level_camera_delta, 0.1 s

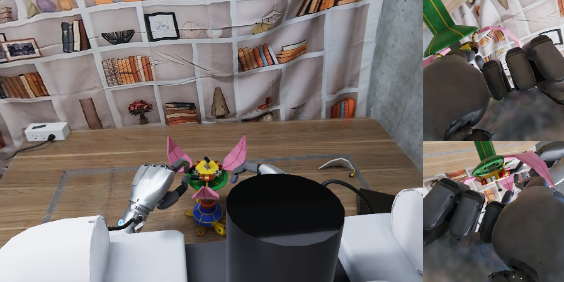R 49 576 599, -86 47 20, -9 25 -96, 22, tips -31 -156 225, -27 -183 226, -7 -148 128, 12 -151 122, 32 -151 116. L -63 609 683, 51 44 74, -12 -81 57, 4, tips -35 160 224, -36 172 225, -12 147 136, 10 150 133, 29 151 125. Camera 813, 0 59 81, 100 0 0

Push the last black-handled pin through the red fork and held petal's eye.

R501496503501500500504t500499500i500500500 L499500500500500500499r500500500
